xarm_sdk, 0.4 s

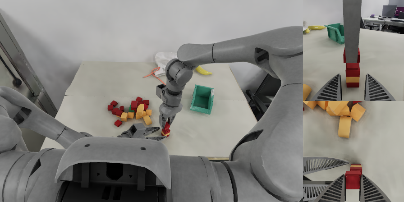R 415 -112 101, -1 4 -100, 57 -82 -4, 30. L 396 -89 49, 50 -76 -41, -83 -55 0, 51. Camera -86 -37 821, 67 0 -74, 4 -100 3
right.set_servo_cartesian([415.4, -112.3, 101.4, -177.9, -1.1, 34.5])
right.set_gripper_position(215)
left.set_servo_cartesian([396.1, -89.1, 48.6, 179.7, -65.6, -56.1])
left.set_gripper_position(364)

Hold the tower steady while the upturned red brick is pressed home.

right.set_servo_cartesian([415.5, -116.0, 94.4, -179.0, -0.5, 34.5])
right.set_gripper_position(0)
left.set_servo_cartesian([396.0, -90.1, 46.4, 179.4, -64.9, -55.4])
left.set_gripper_position(368)
